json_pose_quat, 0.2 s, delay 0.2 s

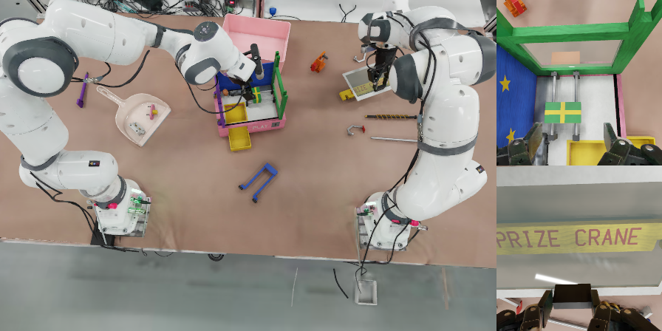R 543 -547 91, -45 -20 -87, 41 -91 0, 44. L 409 24 204, 13 -37 -92, -97 -22 -5, 68. Camera -207 10 1090, 32 1 -95, 5 -100 1
{"right": {"position": [0.543, -0.547, 0.091], "rotation": [0.054, 0.946, 0.201, -0.249], "gripper": 0.044}, "left": {"position": [0.409, 0.024, 0.204], "rotation": [0.106, 0.763, -0.614, 0.169], "gripper": 0.068}}

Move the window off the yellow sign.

{"right": {"position": [0.536, -0.546, 0.104], "rotation": [0.055, 0.945, 0.201, -0.253], "gripper": 0.004}, "left": {"rotation": [0.106, 0.763, -0.615, 0.169], "gripper": 0.069}}
